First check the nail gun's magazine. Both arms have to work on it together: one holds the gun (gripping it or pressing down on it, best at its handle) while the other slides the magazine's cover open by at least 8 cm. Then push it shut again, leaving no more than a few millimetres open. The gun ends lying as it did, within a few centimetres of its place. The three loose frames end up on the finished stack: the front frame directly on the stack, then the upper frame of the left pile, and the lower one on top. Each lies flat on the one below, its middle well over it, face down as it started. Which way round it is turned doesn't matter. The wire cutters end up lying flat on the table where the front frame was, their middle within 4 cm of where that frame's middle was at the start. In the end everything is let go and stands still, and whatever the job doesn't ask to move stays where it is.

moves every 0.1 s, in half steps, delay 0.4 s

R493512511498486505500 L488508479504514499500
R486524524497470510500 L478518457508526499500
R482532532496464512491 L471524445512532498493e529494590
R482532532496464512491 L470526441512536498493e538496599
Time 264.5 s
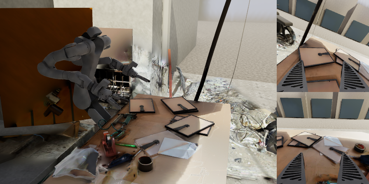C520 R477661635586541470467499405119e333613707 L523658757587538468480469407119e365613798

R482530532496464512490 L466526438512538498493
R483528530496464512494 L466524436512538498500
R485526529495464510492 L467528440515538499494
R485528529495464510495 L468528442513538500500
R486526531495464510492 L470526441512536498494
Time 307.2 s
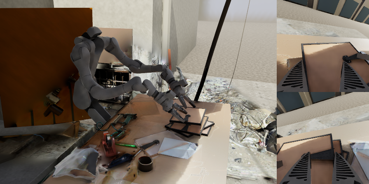C520 R579682629578561489467526409075e435643655 L599683675548557433434473430119e498624789

R502512518 L481500460494506502500
R503512520504496499500 L481500466494506502500
R504510518 L479500467494506502500
R505510519504496499500 L480500469494506502500
R503510520506496500500 L479500467494506502500
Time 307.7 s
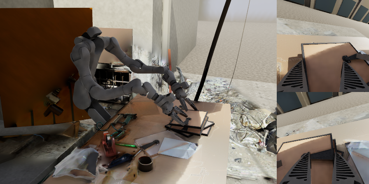C520 R578685624578561487464526410075e435643655 L600686669546557432432473432119e500622784

R503510520506496498500 L478500468494506502500
R505506519504496499500 L478500470494508502500
R506504521504496499500 L476500470496508501500
R505500524504494499500 L478496474496506501500
R505500524504494499500 L478496474497506503500
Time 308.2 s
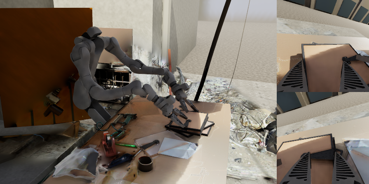C520 R578688623578562486464526411075e434643655 L600688667546557432432473432119e500622782

R505500526504496499500 L478496474497506503500
R503500526504496499500 L478496474497506503500
R503500526504496499500 L477496477497506503500
R503498526504496499500 L477496477496506501500
R503498526504496500500 L477496477496506501500
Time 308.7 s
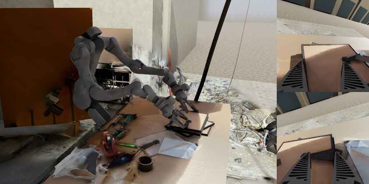C520 R578689622578561486464526410075e434644654 L601689667546556431432473432119e500622782

R504500528506494500500 L478496476497506503500
R505500530506494498500 L479496478497506503500
R504498528506494498500 L479496478497506503500
R503498526504496499500 L477496477494506502500
R503500526504496499500 L477496477494506502500
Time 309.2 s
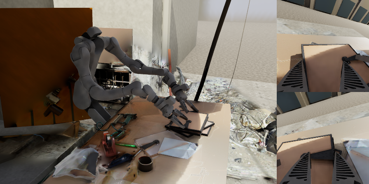C520 R578689622578561486463526411075e434644654 L600689666546556431432473432119e500622781

R504500528504496499500 L477496477497506503500
R504498528504494499500 L477496477497506503500
R504498528506494500500 L477496477497506503500
R504500528506494500500 L478496476497506503500
R504500528506496498500 L478496476497506503500
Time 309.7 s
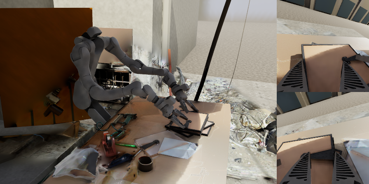C520 R578689622578561486464526411075e434644654 L601689666546556431432473432119e500622781

R504498528506496498500 L477496477497506503500
R504498528506496498500 L477496477495506504500
R504500528504494500500 L477496477495506504500
R504500528504494500500 L477496477496506501500
R502498529506496498500 L477496477496506501500
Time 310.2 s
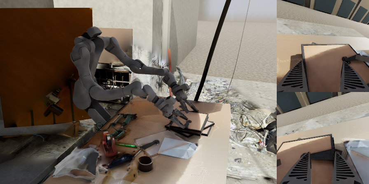C520 R578689622578561486464526410075e434643654 L601689666546556431432473432119e501622781

R502498529506496498500 L477496477495506504500
R504500528506496498500 L477496477495506504500
R502502516506494500500 L486498486495506504500
R497504503506494500500 L495502493495506504500
R492504495504496500500 L500502500
R486504486 L503502509
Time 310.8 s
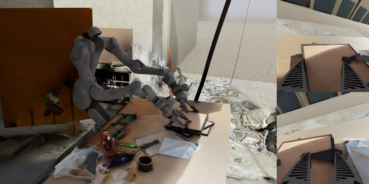C520 R578689622578561486464526410075e434644654 L600689666546556431431473432119e501622781

R487486481 L506484515
R486470480 L509466518
R492454503 L505454526
R496446523 L501452538
R500456551502498499505 L499468556
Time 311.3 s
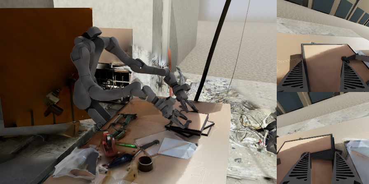C520 R578689621578561489466528410075e434643652 L601688667543555429430470435118e502620782

R499470566500496500505 L498486569504498500500
R496478570500494500500 L496494572
R496492576501492502510 L496504572
R494502577501494504510 L497514573503498503500
R495506580501494504505 L496520576503498503500
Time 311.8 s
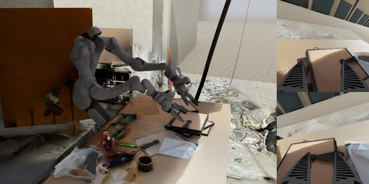C520 R577678626578561489466528410077e435643654 L602677676543555429430470435118e501619790

R496506553 L494514547
R495504549501496502509 L496514546503500503500
R493504562501494502509e492506514 L497512556
R495506579501492502506e494506517 L499516573503498501500e479504535
R497504539 L498510548e484508521
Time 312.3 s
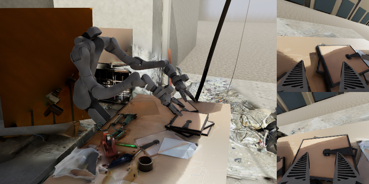C520 R577676644578562493470527409086e436644662 L602678693544557430432471433118e497619801

R497502544501498502509 L491518546503500503500
R497502561501496502509 L495516562503500503500
R497502578503492501505 L500518575505498502500
R495504544 L498512546
R494504543500498500510 L498508546
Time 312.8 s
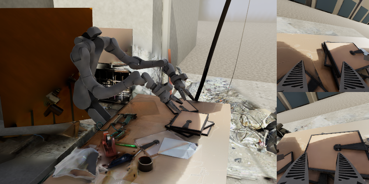C520 R576676657578563496474527407096e435645666 L602680706544558431432471432118e494619808

R494504560499496503510 L498510558501498502500
R498502575501494502505 L500514575
R498502546 L498512546
R498506541501496502509 L498512548503498501500
R497512556499496503509 L499512560
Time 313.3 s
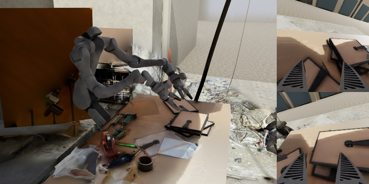C520 R576676672578563500477527406107e435645672 L602683720544560433433472431118e491617815

R496512572501494502506 L499514573503498501500
R497506544 L498510548
R497520537e493500528 L498510548
R498532552499498503500e491500533 L499510560503500501500
R493538575501494504500 L502514576
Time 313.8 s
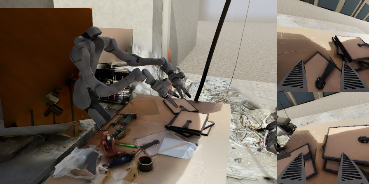C520 R576677688577564503482527405117e435645678 L602685734545561434435472430118e488615821

R496522542 L501510549
R496528536 L500512551503498501500
R498540546500498500500 L500512564503498503500
R495548555501496502500 L501514578
R495538538 L500512570504498500500e490496512
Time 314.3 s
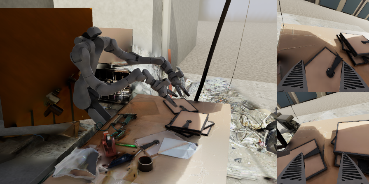C520 R576682701576565506485526405118e434644684 L602688747545562436435473429118e485611826

R497526527 L501512559e490498508
R496520518503498501500 L494514543
R497516516 L497512539503498501500
R495516510 L497510533
R496510506 L499506520
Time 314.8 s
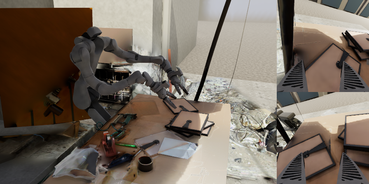C520 R576690711576565507486526404118e433644687 L602690763545564438437474427118e484609829

R497506503 L501504519
R498506501 L501504519
R498504501 L500504517
R498504501 L499502513
R498504501e502502489 L499504513
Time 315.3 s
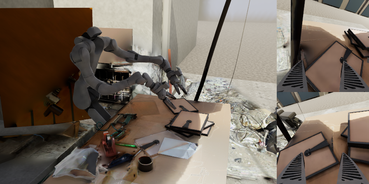C520 R576692714576565508487527405118e432644688 L601692770545565439438474426118e483608830

R498502501e502502489 L499506515
R500500489 L499506513
L500502511
L500502506
hold
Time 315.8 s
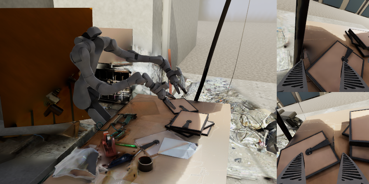C520 R575693715575565509487527405118e432645688 L602692773545565439438474426118e483607830

hold
hold
hold
hold
hold
